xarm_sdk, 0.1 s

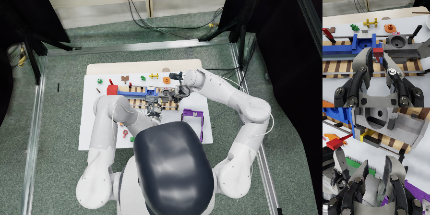R 453 -74 115, -4 45 -89, 6 -89 -45, 27. L 455 21 122, 93 -12 -35, -13 -99 1, 16. Camera 9 16 1235, 33 -2 -94, -5 -100 0
right.set_servo_cartesian([453.4, -74.0, 115.4, -153.3, 0.7, 4.0])
right.set_gripper_position(180)
left.set_servo_cartesian([454.5, 20.6, 121.9, 179.0, -69.3, -6.4])
left.set_gripper_position(108)

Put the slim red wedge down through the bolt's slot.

right.set_servo_cartesian([453.5, -73.8, 115.5, -153.3, 0.7, 4.0])
right.set_gripper_position(185)
left.set_servo_cartesian([455.1, 19.9, 118.1, 179.4, -69.3, -7.0])
left.set_gripper_position(0)
